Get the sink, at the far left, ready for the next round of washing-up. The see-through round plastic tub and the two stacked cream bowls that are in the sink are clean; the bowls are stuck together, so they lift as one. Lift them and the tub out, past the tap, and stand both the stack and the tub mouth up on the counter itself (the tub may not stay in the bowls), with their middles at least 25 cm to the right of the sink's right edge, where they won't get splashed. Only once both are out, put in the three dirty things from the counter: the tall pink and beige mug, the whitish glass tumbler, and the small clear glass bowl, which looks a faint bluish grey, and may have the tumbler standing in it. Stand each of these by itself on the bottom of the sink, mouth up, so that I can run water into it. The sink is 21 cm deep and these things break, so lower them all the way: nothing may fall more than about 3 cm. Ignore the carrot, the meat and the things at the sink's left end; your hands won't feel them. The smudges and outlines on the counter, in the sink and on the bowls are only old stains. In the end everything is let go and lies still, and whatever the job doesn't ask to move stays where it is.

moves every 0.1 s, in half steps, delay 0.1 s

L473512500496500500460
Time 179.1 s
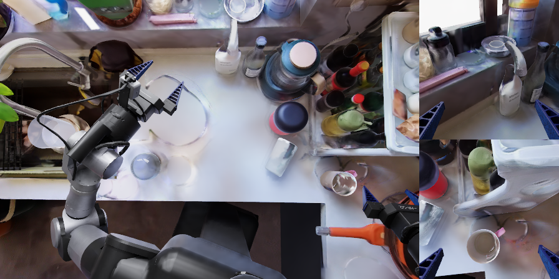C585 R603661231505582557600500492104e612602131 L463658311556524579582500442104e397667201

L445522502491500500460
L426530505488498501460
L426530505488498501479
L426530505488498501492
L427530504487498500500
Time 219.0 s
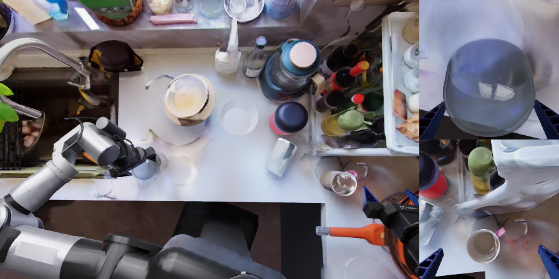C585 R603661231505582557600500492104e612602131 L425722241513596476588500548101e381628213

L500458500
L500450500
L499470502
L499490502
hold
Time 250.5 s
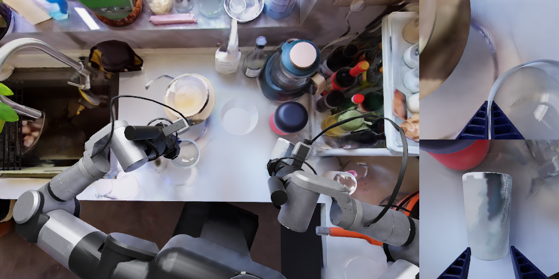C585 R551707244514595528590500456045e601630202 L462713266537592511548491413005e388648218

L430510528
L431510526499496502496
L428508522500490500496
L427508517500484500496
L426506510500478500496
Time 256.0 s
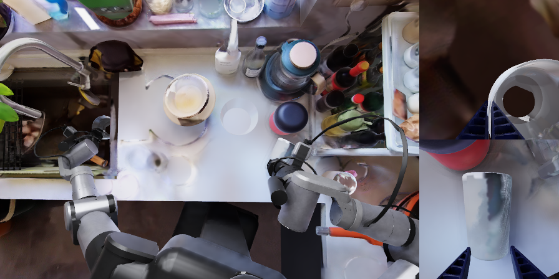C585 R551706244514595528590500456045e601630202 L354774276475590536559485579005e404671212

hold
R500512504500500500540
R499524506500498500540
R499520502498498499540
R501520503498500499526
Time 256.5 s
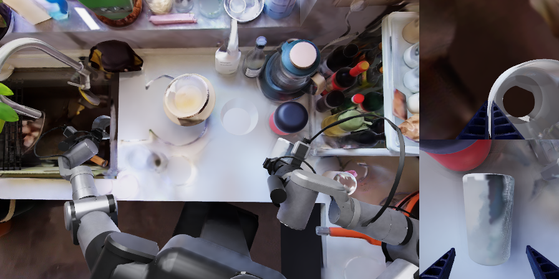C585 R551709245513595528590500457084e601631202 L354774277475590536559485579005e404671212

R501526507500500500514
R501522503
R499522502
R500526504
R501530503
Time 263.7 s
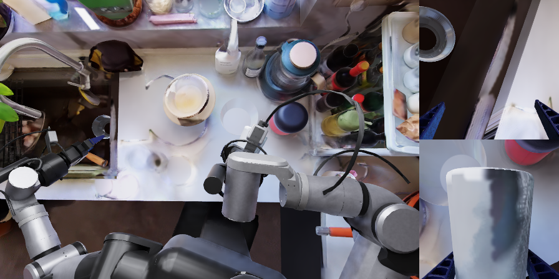C585 R517687254513595527590500457068e571615223 L380725267535577553573441536103e391656179

L556424486512526477500
L564424487512526477500
L572424489513528478500
L576424491513528478500
L580422493513528478500
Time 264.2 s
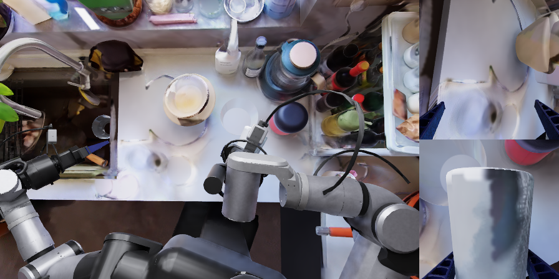C585 R517687254513595527590500457068e571615223 L398703263566558548562422509103e389654180

L580422493513528478500
L581422494513528478500
L581422494513528478500e489488513
L580422491513530478500e487484513
L579428486511530479500
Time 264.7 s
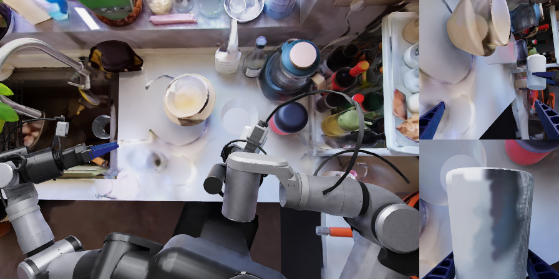C585 R517687254513595527590500457068e571615223 L419682262587536535543411485103e388654184

L575432488511526479500
L569436492510524480500
L538466495505514489500e492490512
L513490497504506497500e490484502
L500504496
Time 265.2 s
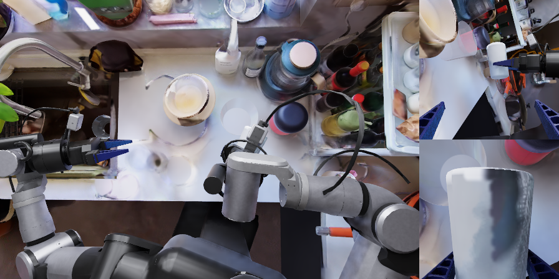C585 R517687254513595527590500457068e571615223 L434668260596520520525408471103e387654188

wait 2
R497502501e500500500
R494502499499494502490e500502500
R487504498496488503490e500504500
R481506497496482504490e497506501
R473510496495476506490e497510501
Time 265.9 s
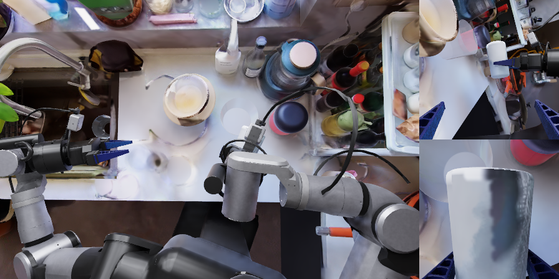C585 R515687254511596527593500463068e571615223 L434668260596520520526408471103e387653188

R467510495495472506490e496510503
R462510495494468508490e495512502
R458510495494464508490e495512502
R455510496496460509490e495514502
R451508496496458512490e495514502
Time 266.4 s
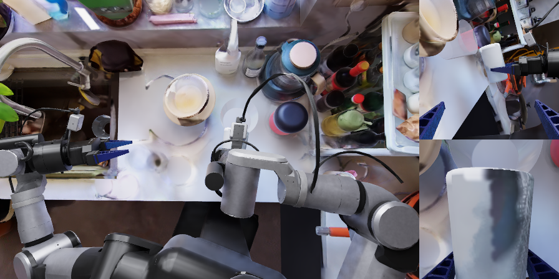C585 R506688253497597525600505493068e570617223 L434668260596520520526408471103e387653188

R449506495496456512490e497516501
R447504494498454513490e496516500
R445502495501454516490e497516501
R445500497503454517490e498516499
R444498496505454516490e496516500
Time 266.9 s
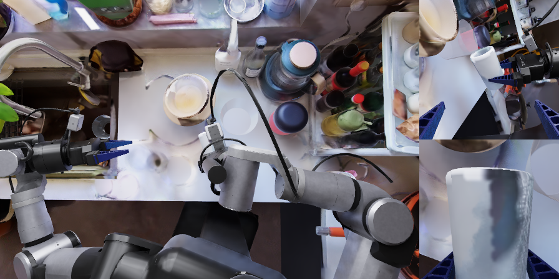C585 R493689252477595519592515535068e569621223 L434668260596520520526408471103e387653188

R445496497508456515490e493516501
R445494497510456516490e496516500
R447492498510458516490e496516500
R449490499512460517490e496516500
R453490501512464517490e498514499
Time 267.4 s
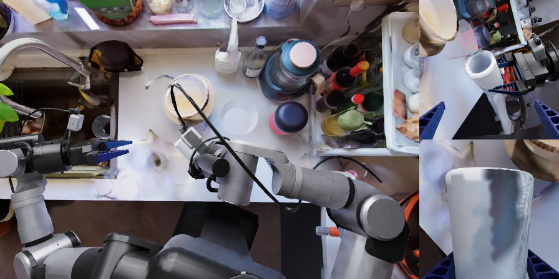C585 R479687252457589514567521571068e568624224 L434668260596520520526408471103e387653188

R457488501513466515490e496514498
R461488503513470513490e496514500
R463488502513474513490e496512498
R468490502512476513490e498510499
R472490502510480512490e498510499
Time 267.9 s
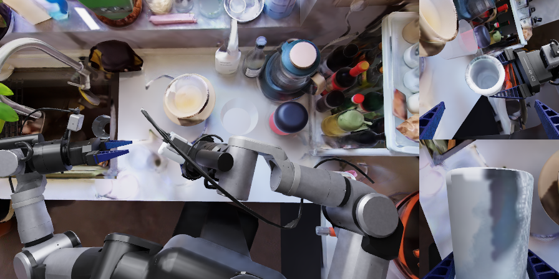C585 R469684253444582510540516590068e567627223 L434668260596520520526408471103e387653188

R479492503507486508490e498508499
R484494501505490507490e498506499
R489496499502494505490e500504500
R495500497e500504500
hold
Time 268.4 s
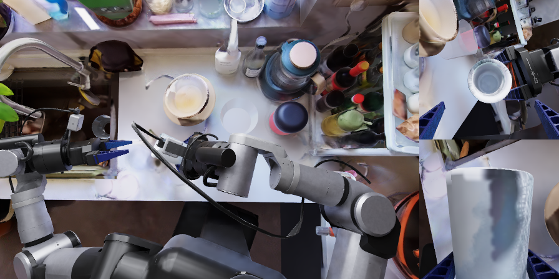C585 R466682253438578509530513595068e567628223 L434668260596520520526408471103e387653188

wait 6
L529508501
L555516501
L570520499498500499500
L567518500
L543510499
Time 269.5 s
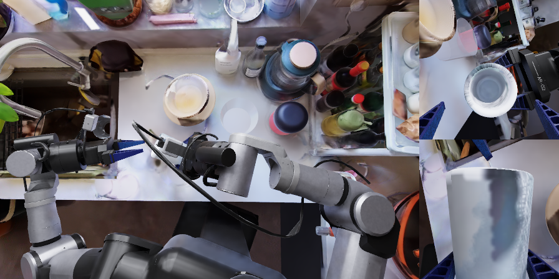C585 R465682253438578508530514595068e566628223 L443671260596521520526407472103e389656186

L535506497
L536508500
L538508499
L531506500
L525504499
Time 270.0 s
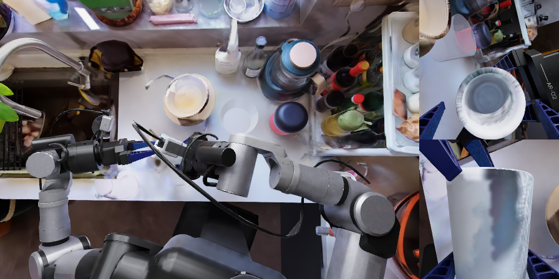C585 R465682253438578508530514595068e566628223 L453674259596521520526407472103e392659184

L521504499
L518504500
L515504501
L515502501
L515502501
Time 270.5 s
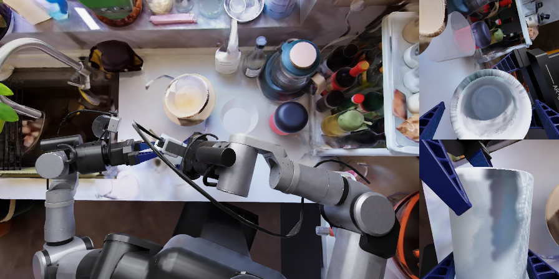C585 R465682253438578508530514595068e566628223 L458676259596521520526407472103e393660183

L513502502
L508500502500500500460
L504498502500500500460
L502498501501500498460
L501498503501500498460
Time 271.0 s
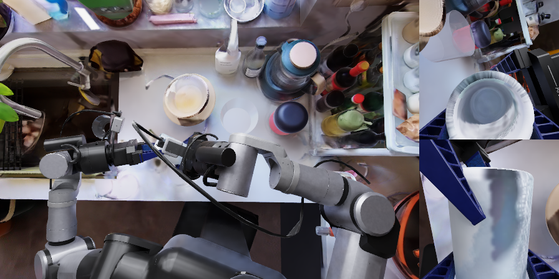C585 R465682253438578508530514595068e566628223 L460676259596521520526407472075e393661183

L501498503500500500460e496494500
L502498501500500500460e494492499
hold
hold
hold
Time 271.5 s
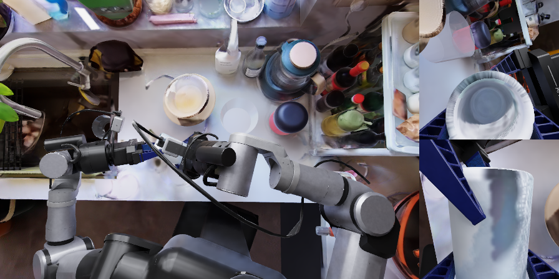C585 R465682254438578509530513594068e566628223 L460676259596520520525407472075e393660183

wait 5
R500500500500500500537
R500500500500500500537
R501500498500500500531
R501500498501500498511
hold
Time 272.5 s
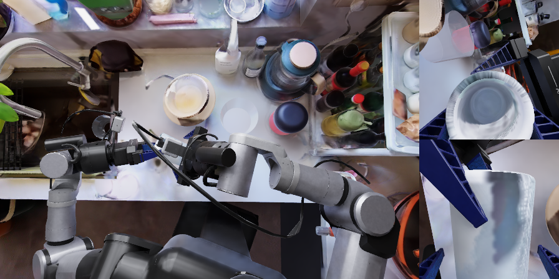C585 R465682253438578508530514594103e566628223 L460676259596520520525407472075e392660183

hold
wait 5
L473492509
L448482519
L436480526
L436480526501498503490
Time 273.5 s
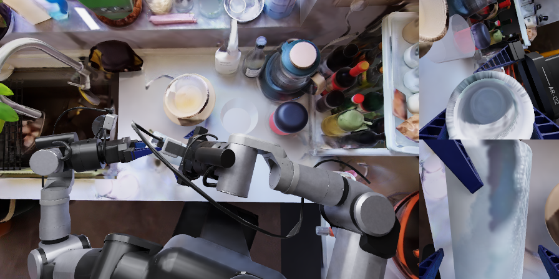C585 R465682253438578509530513594103e566628223 L453673261596520519525407473075e391658185

L435498519498492508490
L436514513498488513490
L434528503496486516490
L435532501495486520490
L436536497495484520490
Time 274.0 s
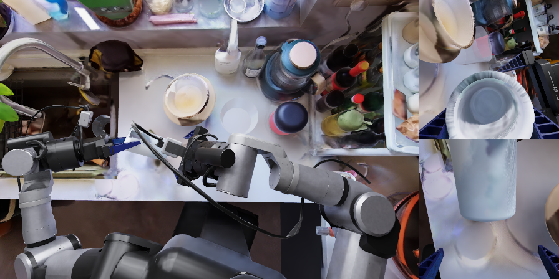C585 R465682253438578509530513595103e566628223 L437675264592530527536410476075e387653186

L437536500495484520490
L437536500496484518490
L436534499496484518490
L436534499495484520490
L436534499495484520490
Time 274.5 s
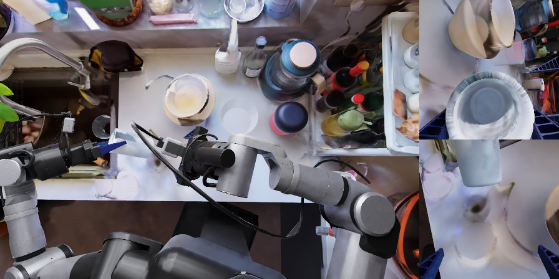C585 R465682253438578509530513595103e566628223 L421684264580546537554417487075e386648180

L436534499495484520490
L436536499495484520490
L436534499497486519490
L436534499497486519490
L436536499495484520490
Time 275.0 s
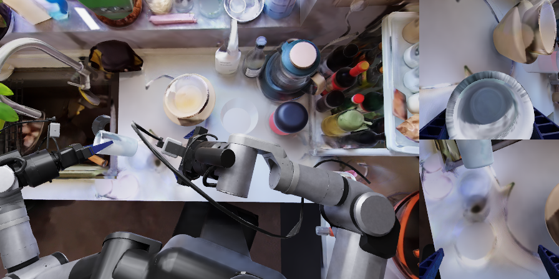C585 R465682253438578509530513595103e566628223 L405693264565561545569428498075e385644177

L438536498495484520490
L438536498496486518490
L438536498496486516490
L439538496496484518490
L439540496494486517490
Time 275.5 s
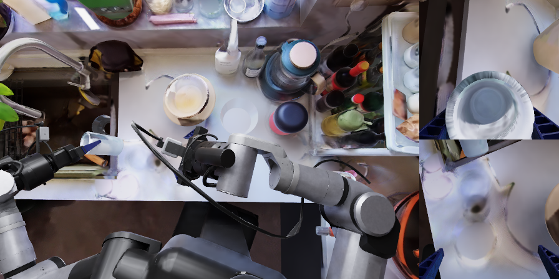C585 R465682253438578509530513595103e566628223 L390701265550571550579439509075e385643175

L442540496495486515490
L440540499496486516490
L442540500496486518490
L440544499496486518490
L443546503496486518490
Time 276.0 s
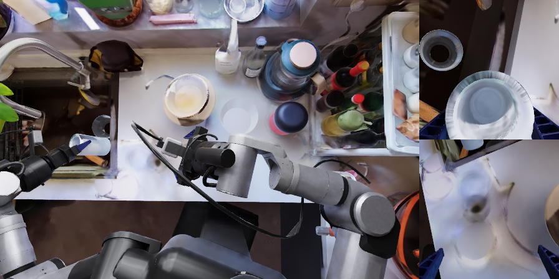C585 R465682253438578509530513595103e566628223 L373713264529580553586454523075e385643175

L445548504496484518490
L450550506496486518490
L452552507496486518490
L454552508496486518490
L455552509496486518490
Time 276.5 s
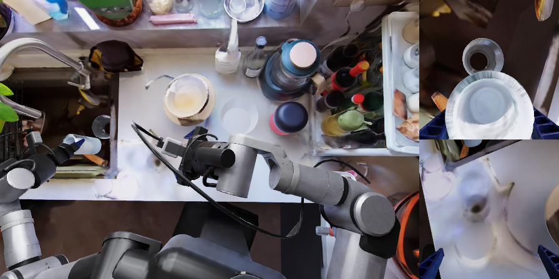C585 R465682253438578509530513595103e566628223 L358725265507585552588470537075e385645178

L455552509496486516490e506528523
L457552510496488516490e509532527
L459556511496488516490
L459556511496488516490
L458556508497488514490
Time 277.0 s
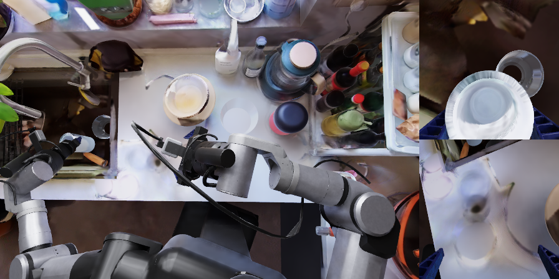C585 R465682253438578509530513595103e566628223 L346738268488587549587486548075e387651184

L458556508497488514490
L461558507496486513490
L467554508496488512490
L479536507498494508490
L487532503498496504490
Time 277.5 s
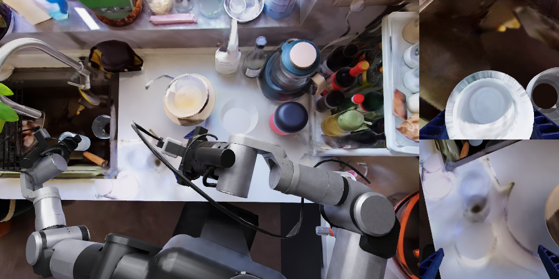C585 R465682253438578509530513595103e566628223 L336751270472585544582497557075e390658194

L491534500498498504490
L496532500
L497528501499498502490
L497516501
L502514501
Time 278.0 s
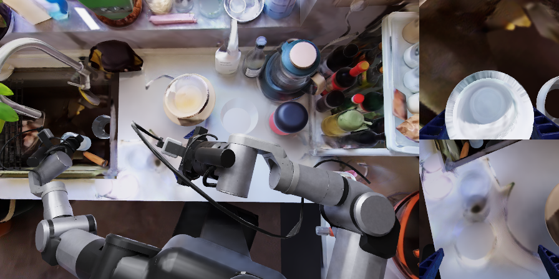C585 R465682253438578509530513595103e566628223 L334758270469585543581499558075e393662200

L501516498
L502518501
L503516499
L503516499
L503514499
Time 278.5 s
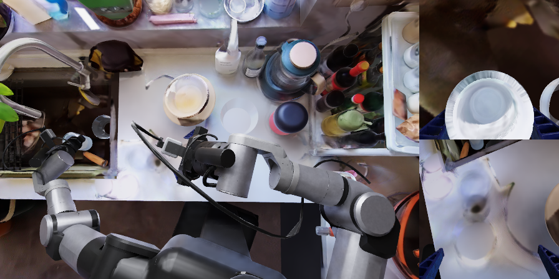C585 R465682253438578509530513595103e566628223 L334761270469585543581500559075e394663204

L502508501
L502504501
hold
hold
hold
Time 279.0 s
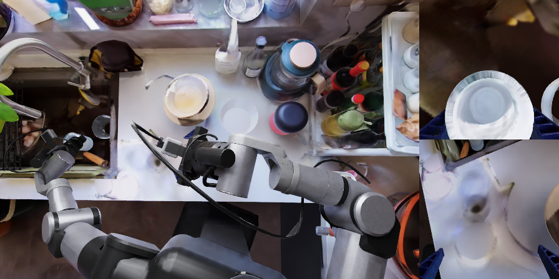C585 R465682253438578509530513595103e568627223 L334762270469585543581500559075e395664205

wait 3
R536468495
R571436488
R586418489
R582420483
R565436490
R547452495
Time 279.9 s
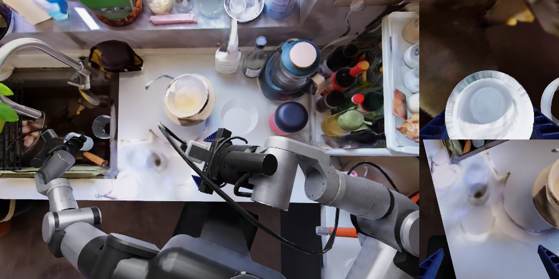C585 R483667250438578509530513594103e581621219 L334763270469585543581500559075e395664205

R522476495
R507492499
hold
hold
hold
